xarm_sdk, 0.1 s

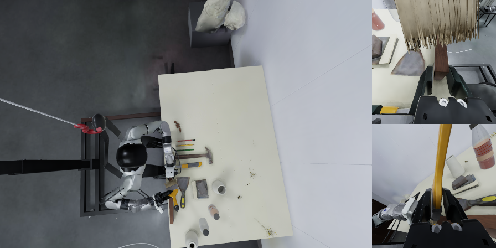R 190 -227 164, 96 26 0, 20 -74 -65, 17. L 183 -160 53, -6 -86 -51, -100 7 0, 22. Camera 283 -45 1360, 3 18 -98, 99 -11 1
right.set_servo_cartesian([190.1, -226.7, 164.3, -90.1, -49.7, -74.6])
right.set_gripper_position(181)
left.set_servo_cartesian([182.6, -159.7, 53.2, 179.8, -59.4, -93.7])
left.set_gripper_position(228)

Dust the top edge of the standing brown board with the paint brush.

right.set_servo_cartesian([190.2, -226.3, 164.7, -90.0, -49.6, -74.6])
right.set_gripper_position(0)
left.set_servo_cartesian([182.5, -159.6, 53.5, 179.8, -59.4, -93.7])
left.set_gripper_position(574)
